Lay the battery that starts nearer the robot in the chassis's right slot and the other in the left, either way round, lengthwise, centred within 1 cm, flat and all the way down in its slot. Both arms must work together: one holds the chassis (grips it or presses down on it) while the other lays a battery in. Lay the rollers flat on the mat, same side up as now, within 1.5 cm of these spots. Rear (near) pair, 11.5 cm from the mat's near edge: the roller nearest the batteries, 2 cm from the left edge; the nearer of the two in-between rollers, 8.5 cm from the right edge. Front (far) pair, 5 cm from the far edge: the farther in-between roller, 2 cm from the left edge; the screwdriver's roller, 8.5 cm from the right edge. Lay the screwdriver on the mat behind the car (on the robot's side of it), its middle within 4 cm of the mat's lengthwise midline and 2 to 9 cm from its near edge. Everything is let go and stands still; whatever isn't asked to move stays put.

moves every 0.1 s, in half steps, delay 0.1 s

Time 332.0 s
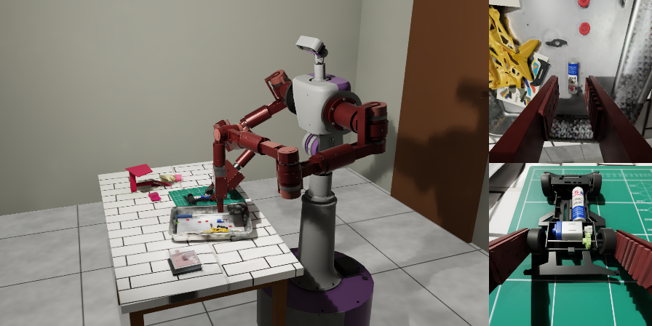C520 R459709712432569475465500594075e477678813 L475699657499600499487501599023e533624589

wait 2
L500518500e501500498
L499554502e500500500
L502560501e499500502
L503528499e500500500
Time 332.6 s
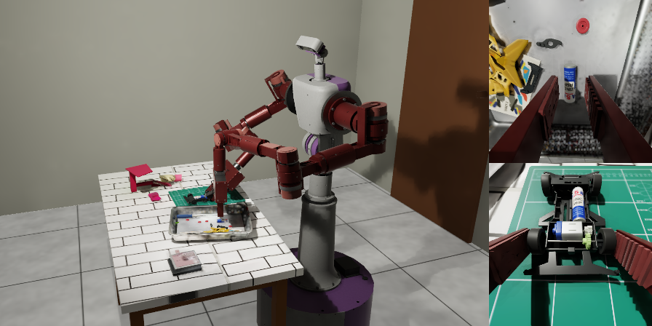C520 R459709712432569475465500594075e477678813 L475706657499600499488501599023e533624589

L500506500
hold
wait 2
L499510497
L499522497
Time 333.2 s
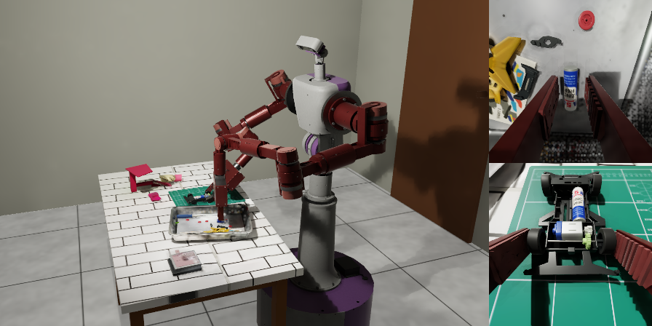C520 R459709712432569475465500594075e477678813 L475709657499600499488501599023e533625589

L501520498
L501512498
L500506500500500500494
L500502500500500500494
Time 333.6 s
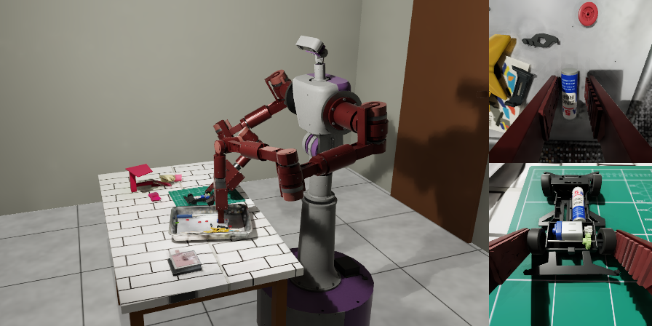C520 R459709712432569475465500594075e477678813 L475712657500600499488501599020e533626589

L500500500500500500489
L500500500500500500490
L500500500500500500493
L500500500500500500495
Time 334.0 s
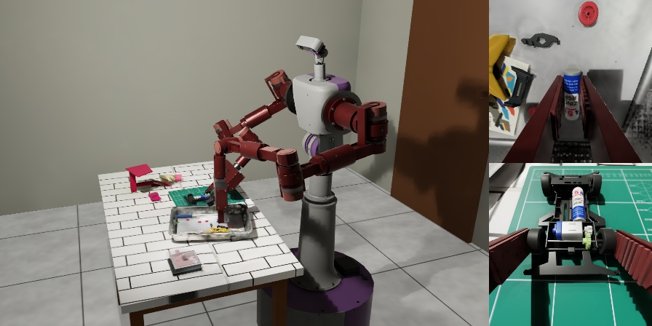C520 R459709712432569475465500594075e477678813 L475712657500600499488501599013e533626589

L500500500500500500495
L500492500500500500504
L500484500
L500478500
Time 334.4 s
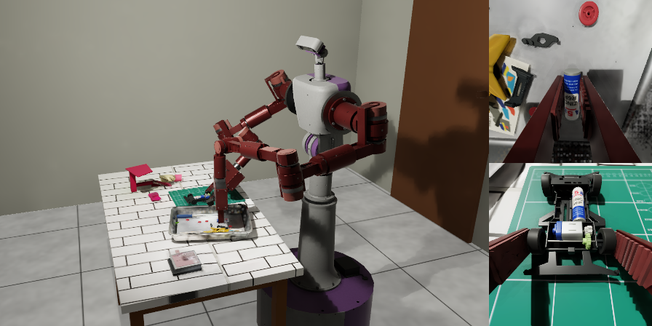C520 R459709712432569475465500594075e477678813 L475711657500600499488501599013e533626589

L500472500
L498472499
L498472499
L500472500
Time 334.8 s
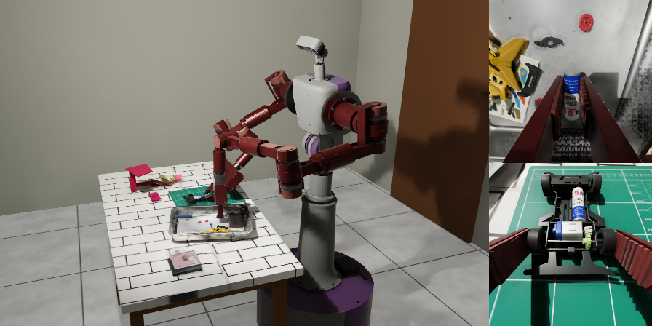C520 R459709712432569475465500594075e477678813 L475706657500600499488501599013e533623589

L500470500
L500470500
L500472500
L498472499
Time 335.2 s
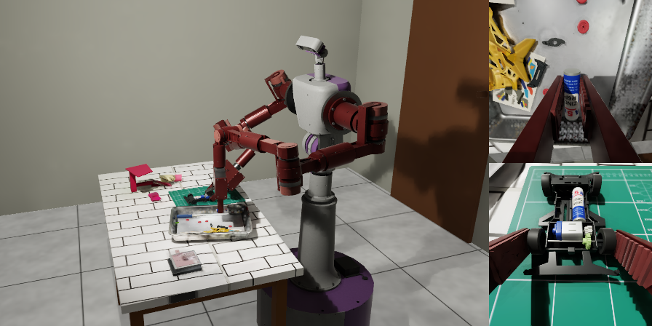C520 R459709712432569475465500594075e477679813 L475700657500600499488501599013e533620588

L498472499
L500484500
L500496500
hold
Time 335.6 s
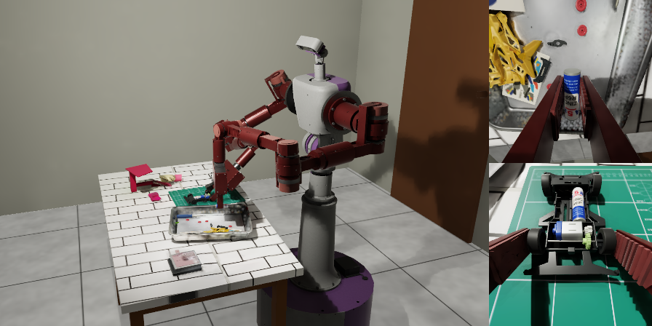C520 R459709712432569475465500594075e477679813 L475696657499600499487501599013e532618589

hold
L479508526503496503500e489504517
L430524596511486515500e466514562
L383536670521478525500e445524612
L372536706526476529500e445528642
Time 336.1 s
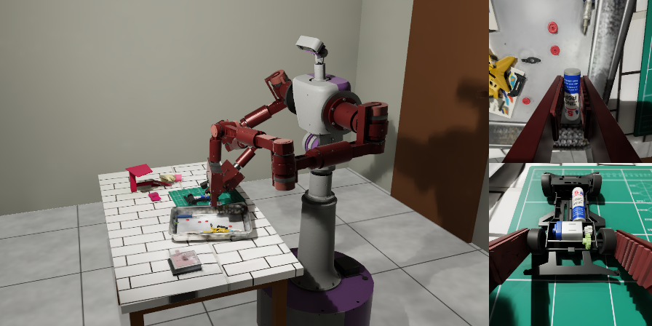C520 R459709712432569475465500594075e477679813 L464698671491600505480494598013e528619597

L393524701524480526500e457526638
L437512641517488517500e477518596
L478504558508496507500e492508540
L498502512
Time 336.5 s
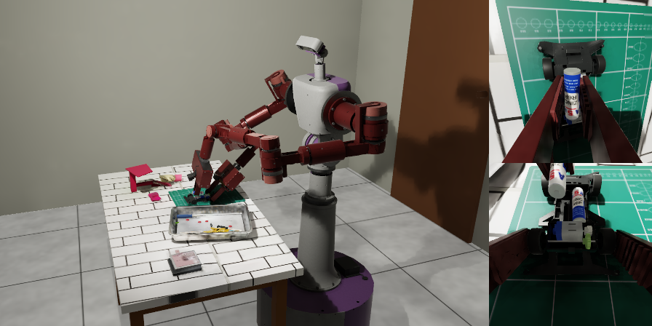C520 R459709712432569475465500594075e477679813 L445702705475595517470475592013e520624620

hold
hold
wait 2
L506506502
L509512505499498502500
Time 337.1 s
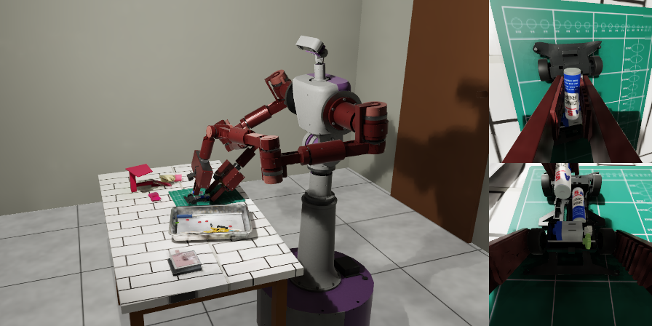C520 R459709712432569475465500594075e477679813 L445703705474595517470475592013e520624620

L509516505
L511514504499500504500
L511514504
L509514504
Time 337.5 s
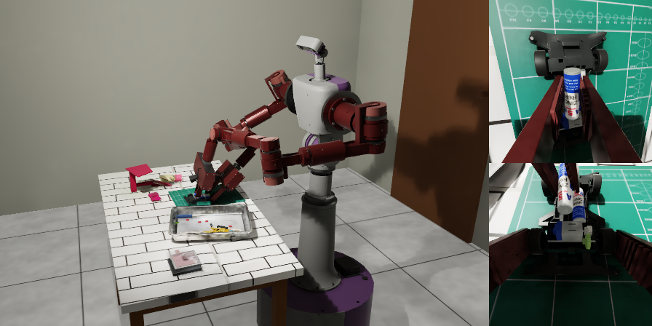C520 R459709712432569475465500594075e477679813 L447706706472595517470475592013e521626620

L506510502501500496500
L504506501504500491500
L502506501504500489500
L500506500504500491500
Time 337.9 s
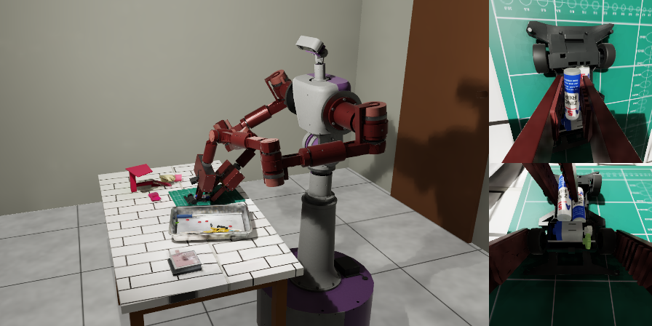C520 R459709712432569475465500594075e477679813 L448708706475595518469475592013e521627620

L502504501504500491500
L502504501504500491500
L499502502501500496514
L500502500500498500505
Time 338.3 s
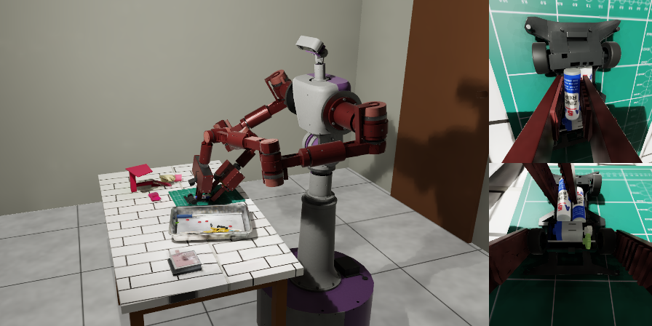C520 R459709712432569475465500594075e477679813 L448708706481596520468475591017e521628622

hold
hold
hold
hold
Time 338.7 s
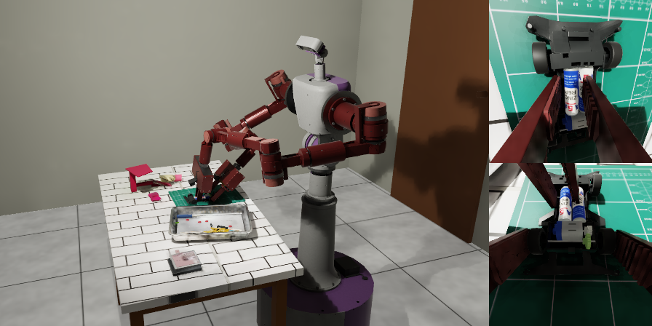C520 R459709712432569475465500594075e477679813 L448709706481596520467475591019e521627622

hold
L500492500
L499484502
L500476500500500500504
L498472499
L498470499
L500472500
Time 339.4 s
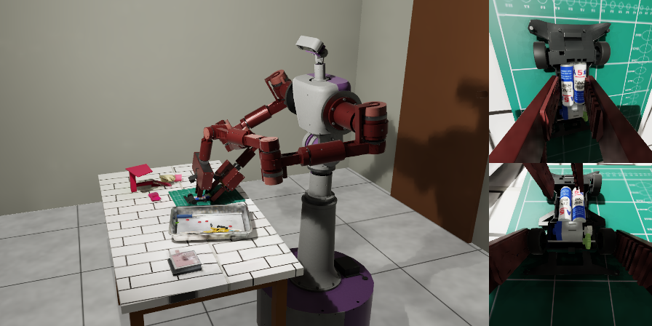C520 R459709712432569475465500594075e477679813 L448704707482596520467475591022e520626622

L498470499
L498470499
L500482500
L501494498e499488497
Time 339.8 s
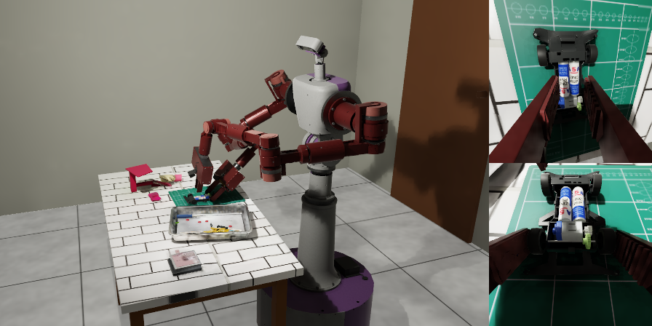C520 R459709712432569475465500594075e477679813 L448699707482596520467475591022e520623621

Le499490497
hold
hold
hold
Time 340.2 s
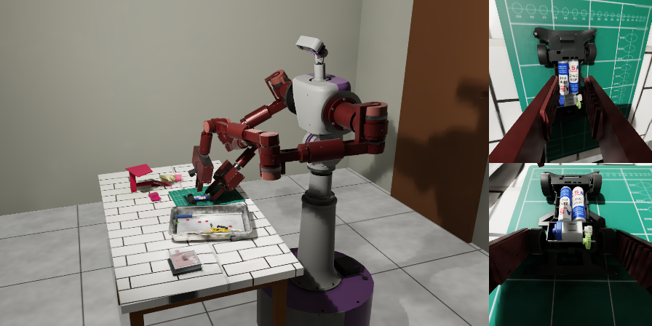C520 R459709712432569475465500594075e477679813 L448698707482596520467475591022e520621620

L504502491501498498500e501502492
L516504463500490494500e506502472
L535506430496478488500e513504447
L549506403495468485500e521506427
L562506385494462483500e531508411
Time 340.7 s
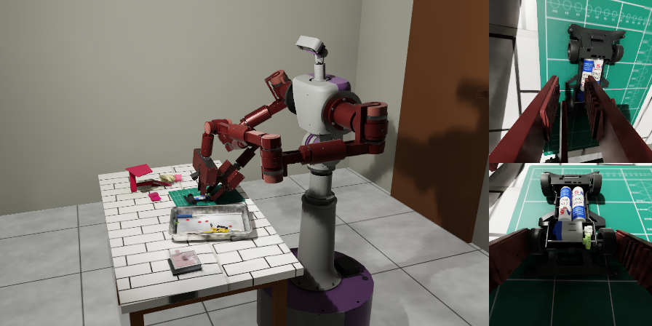C520 R459709712432569475465500594075e477679813 L454699696486598517455478586022e522622613

L575504368492458482500e541508402
L583500364489458483500e549506399
L583498369489458485500e552506406
L580496383489460489500e555506416
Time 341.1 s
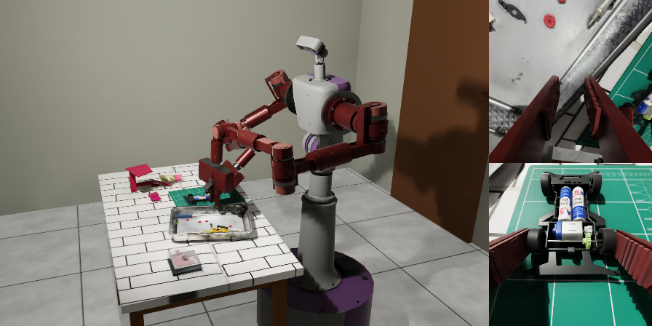C520 R459709712432569475465500594075e477679813 L470699669494600507428491568022e530623593

L574494400490466492500e551504427
L556496425492476493500e540502449
L534498455495486496500e524502471
L513498483498494499500e511500489
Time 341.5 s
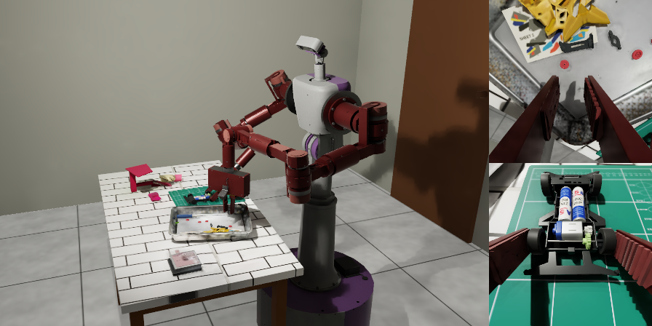C520 R459709712432569475465500594075e477679813 L484698650500600499414500551022e540624580

hold
hold
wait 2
L500524500e499500502
L500568500e499500502
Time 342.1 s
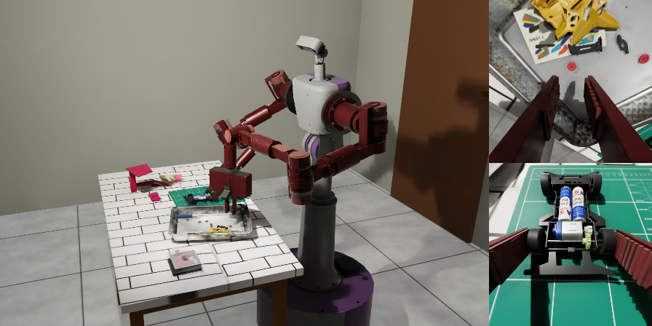C520 R459709712432569475465500594075e477679813 L485699649500600499413500550022e541624578

L501576498e497500501
L503538497e499500502
L500508500
hold
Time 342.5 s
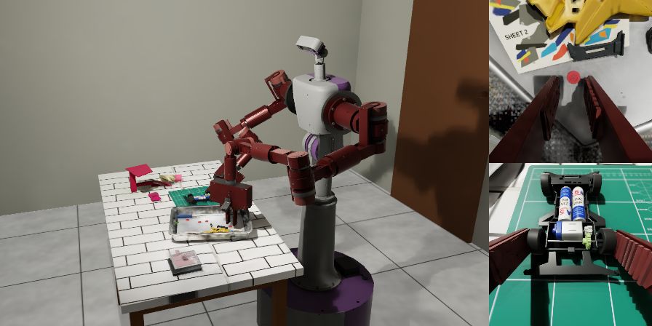C520 R459709712432569475465500594075e477679813 L485710649500600499413501550022e541625578

hold
hold
R500500500500500500518 L498508499
R500500500500500500518 L497518501
R500500500500500500507e533532502 L499518502
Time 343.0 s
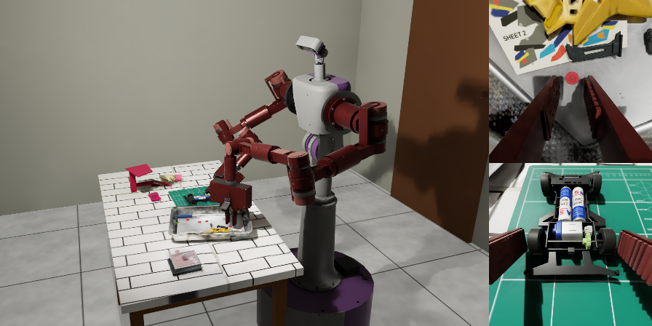C520 R459709712432569475465500594088e478679813 L485711649500600499413500550022e541625578

Re546542502 L501512503
L500504500
L500498500
Re536528501 L500498500500500500495
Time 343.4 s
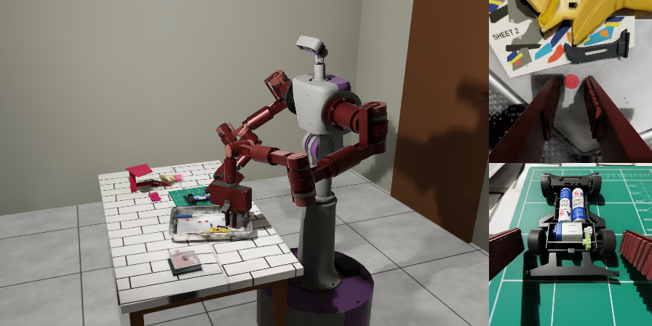C520 R459709712432569475465500594091e482683814 L485713649500600499413500550022e541626579

Re536530501 L500500500500500500495
L500500500500500500492
L500500500500500500492
L500500500500500500494
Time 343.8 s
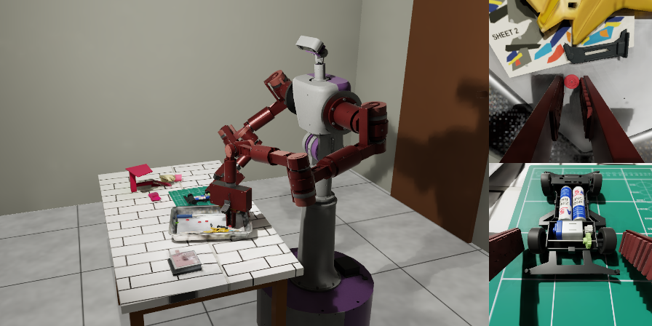C520 R459709712432569475465500594091e485685814 L485713650500600499413500550013e541626579

L500500500500500500495
L500500500500500500495
L500500500500500500495
R500492500 L500492500500500500506
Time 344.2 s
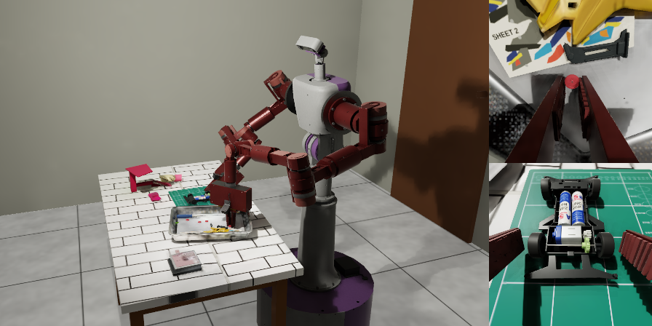C520 R458708712432568475465500594091e486686814 L485713650500600499413500550012e541626579

R500484500 L500484500
R498476499e530520488 L500478500
R498472499e535526485 L500474500
R500474500 L500472500
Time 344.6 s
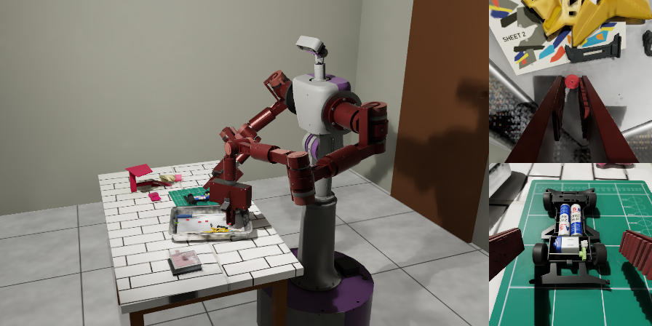C520 R458705712432568475465500594091e487687812 L485709649500600499413500549012e541624579

R502474501 L500472500
R500472500 L498472499
R500472500e511506483 L498472499
R500470500e513508482 L500470500
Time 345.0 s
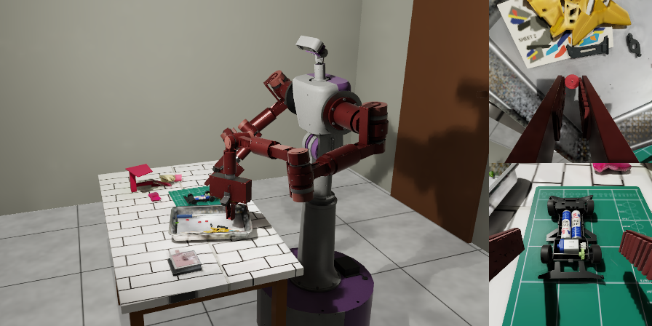C520 R458699712432569475465500594091e489688810 L485703649500600499413500549012e540621578

R500472500 L500472500
R500484500 L500484500
R500496500 L500496500
hold
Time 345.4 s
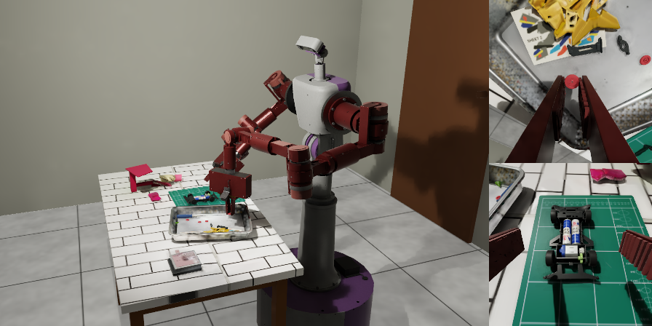C520 R458695712432569475465500594091e490688808 L485699649500600499413500549012e540619578

hold
R493504512503502497500e499500504
R477516545509506488500e496498522
R460528585515508478500e492496544
R450532622521510467500e491492565
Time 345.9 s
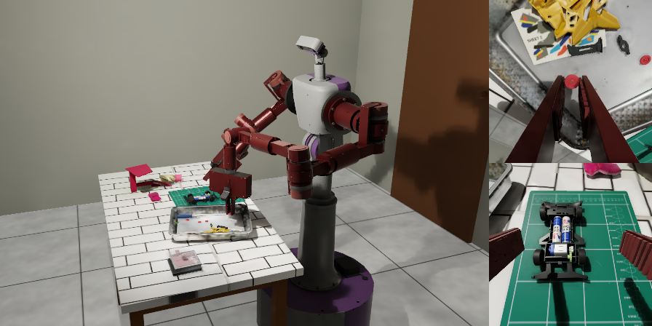C520 R455697718436574479467498594091e489688811 L485699649500600499413500549012e540619578

R452524646521510461500e488488577
R460514662518506458500e490482590
R472496667514504458500e494478596
R484478656508500462500e497474593
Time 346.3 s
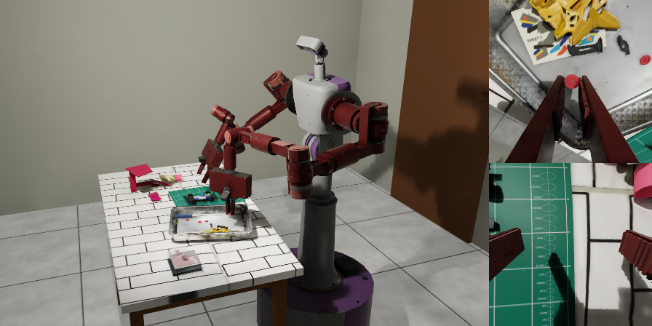C520 R446701750459591494470493595091e487685827 L485699649500600499413500549012e540619578

R492464640501496468500e499472587
R499460621499494474500e504474576
R504464593497494480500e504478557
R501474554497498490500e502486535
